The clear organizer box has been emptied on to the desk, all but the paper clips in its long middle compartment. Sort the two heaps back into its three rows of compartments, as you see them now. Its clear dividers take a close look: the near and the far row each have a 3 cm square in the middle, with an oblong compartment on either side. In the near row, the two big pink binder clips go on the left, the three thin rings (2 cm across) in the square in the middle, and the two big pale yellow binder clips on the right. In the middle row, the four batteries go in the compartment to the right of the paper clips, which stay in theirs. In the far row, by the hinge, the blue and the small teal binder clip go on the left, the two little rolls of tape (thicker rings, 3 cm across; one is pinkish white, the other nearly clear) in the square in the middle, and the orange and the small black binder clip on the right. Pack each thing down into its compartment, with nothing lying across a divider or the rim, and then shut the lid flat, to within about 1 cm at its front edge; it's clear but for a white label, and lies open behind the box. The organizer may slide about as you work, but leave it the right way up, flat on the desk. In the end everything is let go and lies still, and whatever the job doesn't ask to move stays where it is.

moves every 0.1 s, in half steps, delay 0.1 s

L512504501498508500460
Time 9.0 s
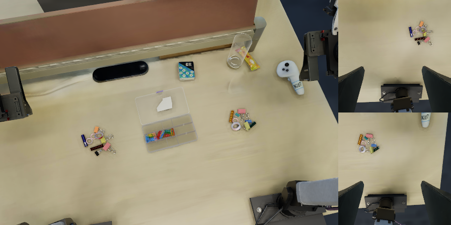C568 R587640331496589544599499512087 L410639307495588548598497517087

L525510500496516499460
L539520499494530499460
L548528499492544500475
L549532499494552501484
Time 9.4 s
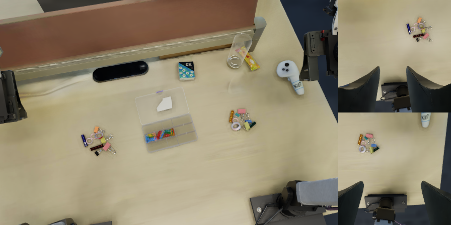C568 R587640331496589544599499512087 L413642307499589545599496510034

L549532499496556501500
L549532499498558501500
L547528503500560502500
L547526503501560502500
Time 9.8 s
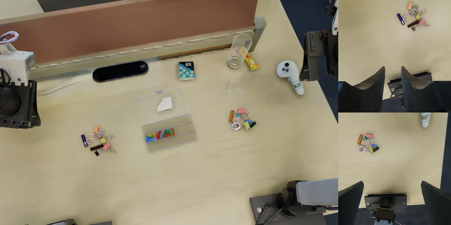C568 R587640331496589544599499512087 L420650306510593536599495485024

L545528502501560502500
L545532502501560502500
L542534504501560502500
L542534504501560502500
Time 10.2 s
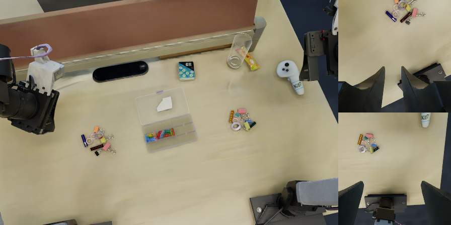C568 R587640331496589544599499512087 L427657305518594527591495458024

L542536504501560502500
L540538505501560502500
L540540505499560504500
L540542505499558504500
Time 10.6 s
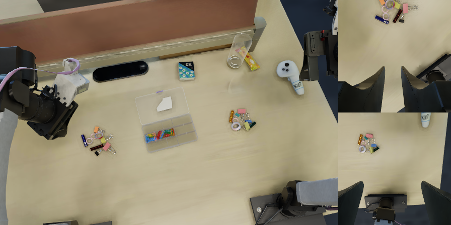C568 R587640331496589544599499512087 L432664304522596519575495435024

L540546505499558504500
L538548505499558504500
L536546504499558506500
L534546504501558506500
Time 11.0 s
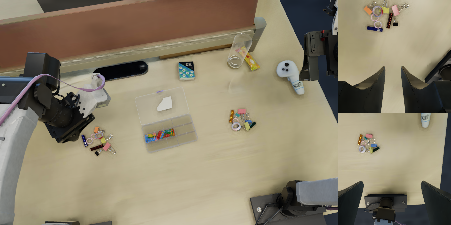C568 R587640331496589544599499512087 L439672304524597509554494416024

L532548503500558508500
L530548503502558509500
L528548503502558511500
L526548502502558511500
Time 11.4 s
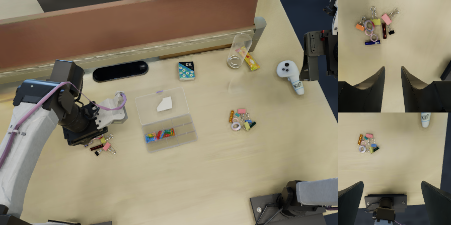C568 R587640331496589544599499512087 L444680303522598501529494404024

L526548504504558511500
L524550504504558511500
L524548502504556511500
L524548502504556511500
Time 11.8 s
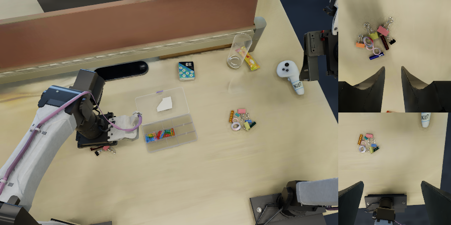C568 R587640331496589544599499512087 L449688302517598495501495400024

L524548502504558511500
L522550501505558512500
L522550501506558510500
L514532501504542507500
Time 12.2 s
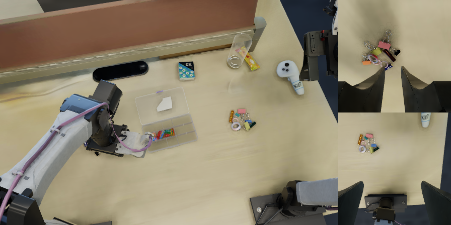C568 R587640331496589544599499512087 L453697301510599493474496404024

L512530503504538507500
L513528505505536505500
L514532501504536507500
L510522502503528505500
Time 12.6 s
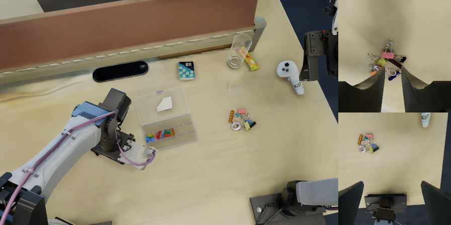C568 R587640331496589544599499512087 L455702301506600493456496410024

L505518503503522505500
L505516505503516503500
L503520503501516502500
L504520501501514502500
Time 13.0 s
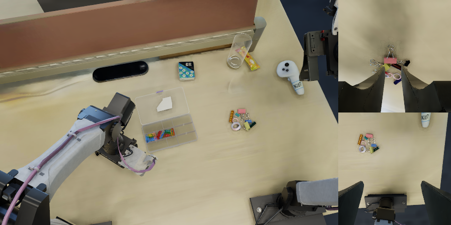C568 R587640331496589544599499512087 L456705301504600493449496414024

L503520503501514502500
L505520503501514502500
L503514503502512500500
L504508501502510500500
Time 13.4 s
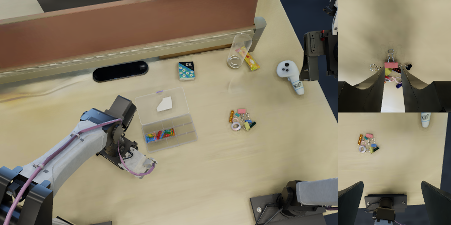C568 R587640331496589544599499512087 L456708301503600493445496417024

L503502503502506500500
L505500505
L505500505
L505500505
L503500503
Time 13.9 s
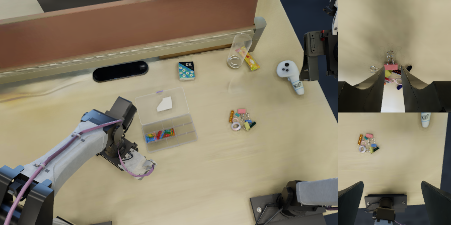C568 R587640331496590544599499512087 L456709301502600494443496418024

hold
hold
hold
hold
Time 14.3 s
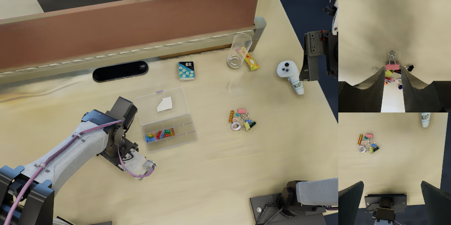C568 R587640331496590544599499512087 L456709301502600494442496418024

L500510500
L500520498
L499534496
L499542496498498501500
L499540496
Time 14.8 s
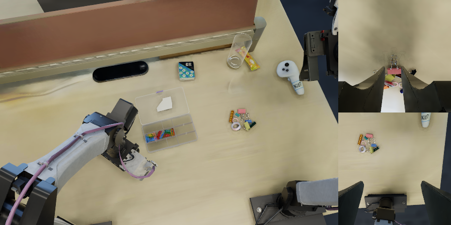C568 R587640331496590544599499512087 L457712302503600496442498419024

L499534496496496501500
L499520498
L498510500
L498504500
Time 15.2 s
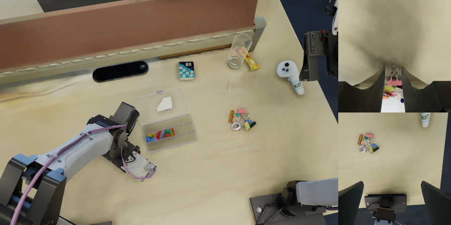C568 R587640331496590544599499512087 L457717302502600494442497419024

hold
hold
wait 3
L500502500500496500481
L502502500500498500481
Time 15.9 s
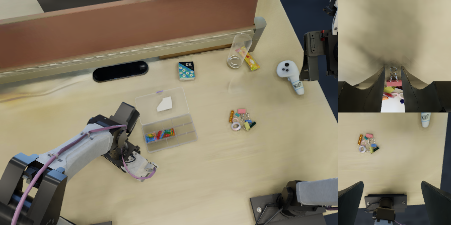C568 R587640331496590544599499512087 L457717302502600494442497419019

L500500498500498500492
hold
hold
hold
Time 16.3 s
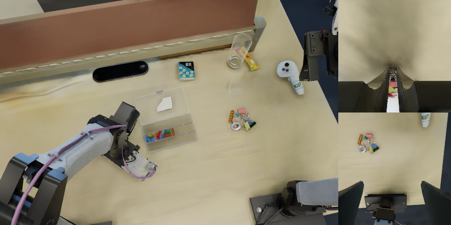C568 R587640331496590544599499512087 L457717302502600495443497418010

L500498498
L500494498
L500488498
L500482500
L501470502
L503456505
L508432516507500496490
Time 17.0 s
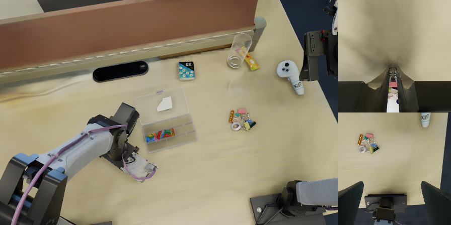C568 R587640331496590544599499512087 L456717299500600491444493418010

L512412526512502493490
L515412532514502491490
L516422528514502491490
L515446524512502493490
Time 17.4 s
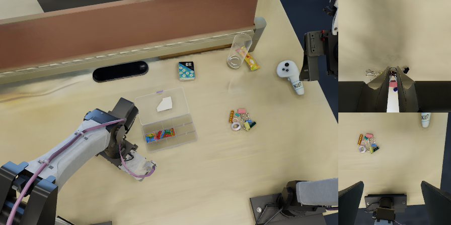C568 R587640331496590544599499512087 L456709299500599490444491418010

L513460522512502493490
L512468519512502495490
L510468517510502494490
L510468517510502494490
L510468519512502495490
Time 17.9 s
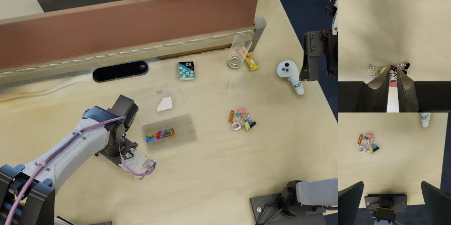C568 R587640331496590544599499512087 L456706300500600490444492418010

L510474517510502494490
L506484510505502497490
L503494503
hold
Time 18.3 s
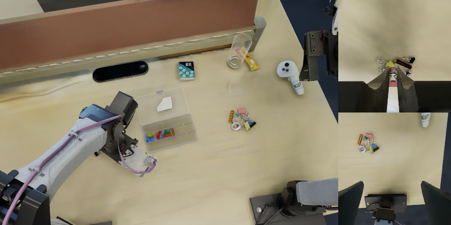C568 R587640331496590544599499512087 L457703302502600495444497417010

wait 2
L512498503500492498490
L524498504500484498490
L548498507500468498490
L564502507496456499490
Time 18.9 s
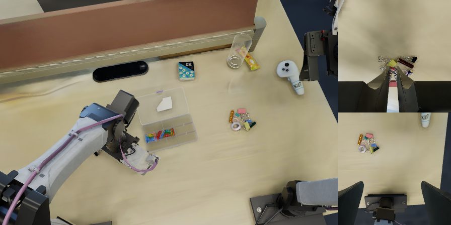C568 R587640331496590544599499512087 L459701303503600497446499416010

L576512508494446501490
L579516504491442502490
L558518499491452502490
L558518499493450503490
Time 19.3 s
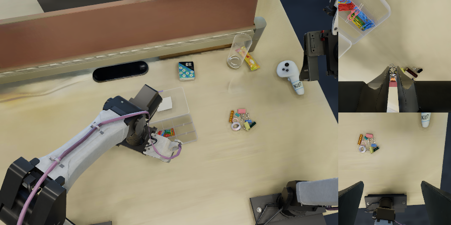C568 R587640331496590544599499512087 L472700306505600498464500407010

L565520503493448503490
L557520503493456503490
L557526501493454504490
L559526502493452504490
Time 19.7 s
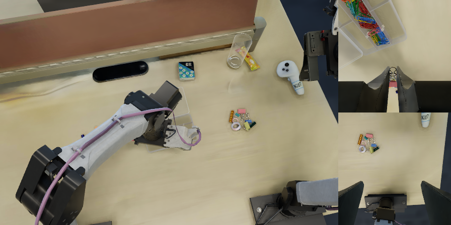C568 R587640331496590544599499512087 L482700308507600499484500401010

L557526503495458505490
L548530499495460505490
L539532501495462505490
L538534503497464505490
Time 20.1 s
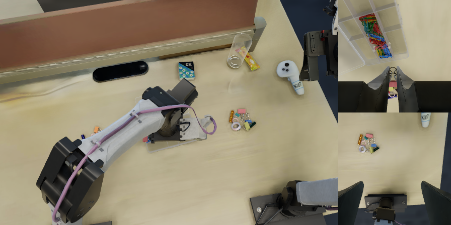C568 R587640331496590544599499512087 L492701310508600499502499400010

L531534501496468507490
L523532499496476507490
L513534499496480507491
L504536499496482507490
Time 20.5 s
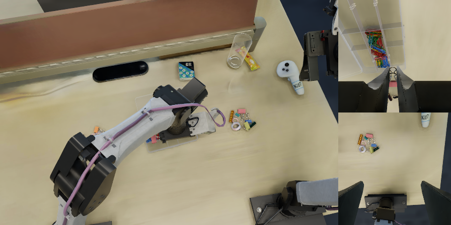C568 R587640331496590544599499512087 L498703311509600500515498401010

L500540498496484507491
L502542499498486508490
L504542501499486506490
L502544500498488508490
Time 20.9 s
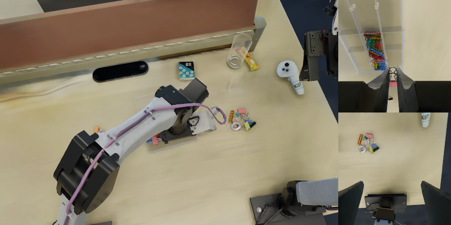C568 R587640331496590544599499512087 L498705311508600499522497402010

L499540498498490508491
L497536497498494508490
L495532497498496508491
L495532495498496510491
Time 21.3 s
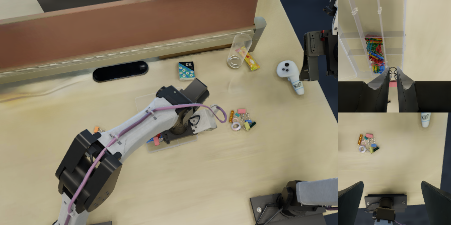C568 R587640331496590544599499512087 L499706311509600500525497403010

L495532495498498510491
L495532497498498508491
L492526498498498508491
L490516498499498506491
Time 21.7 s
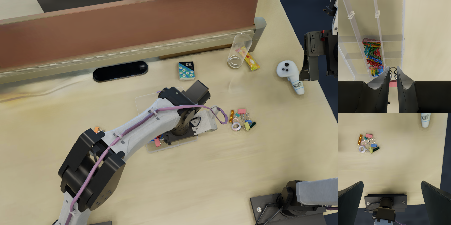C568 R587640331496590544599499512087 L499708311508600499525497403010

L491512496
L493508496
L495506497
L499504498
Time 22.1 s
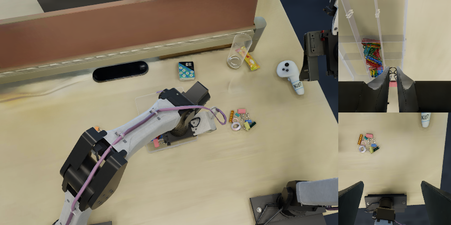C568 R587640331496590544599499512087 L498710310506600499526497404010

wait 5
L500506500
L500512500
L499512498
L499506498
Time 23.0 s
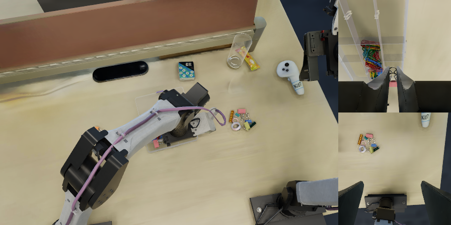C568 R587640331496590544599499512087 L498711310505600499526497404010

hold
hold
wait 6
L500498500500500500514
L500498500500500500510
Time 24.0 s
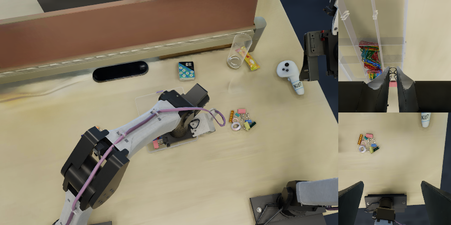C568 R587640331496590544599499512087 L498712310505600498526497404011

L500498500500500500507
hold
hold
hold
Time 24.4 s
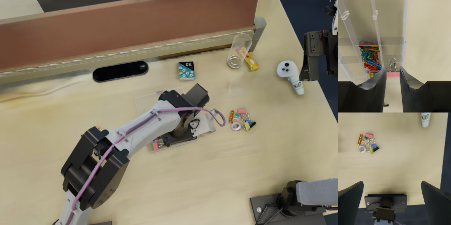C568 R587640331496590544599499512087 L498712310505600498526497404020

L500496500
L500494500
L500488502
L501482502
L499472506502490499500
L495464511505482497500
L477458517505468497500
L458452523507456496500
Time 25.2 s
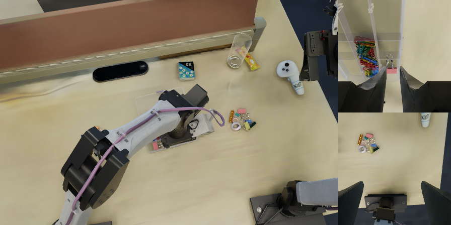C568 R587640331496590544599499512087 L497711308503600496530495405020

L440450529510446494500
L428448526510442494500
L422458517507442497500
L423468513504444499500
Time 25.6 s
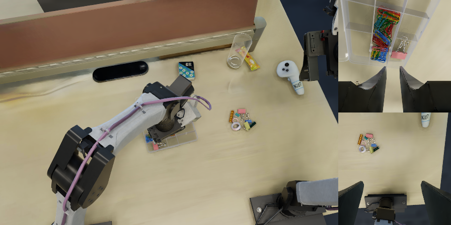C568 R587640331496590544599499512087 L487707311504600498553496415020

L421474512504444499500
L421474512507444497500
L421472514507444497500
L422472517509444498500
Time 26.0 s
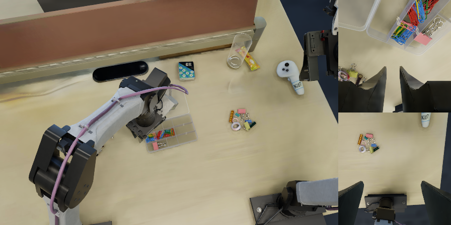C568 R587640331496590544599499512087 L474706312502600497575496433020

L422476517509444498500
L421480514508444500500
L421482512508444500500
L421482514508444500500
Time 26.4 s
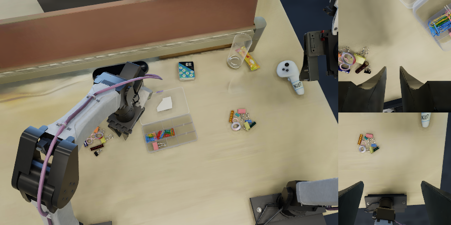C568 R587640331496590544599499512087 L462705314502600498590497457020

L421482512508444500500
L421482514508444500500
L421484512508444500500
L421486512508444500500
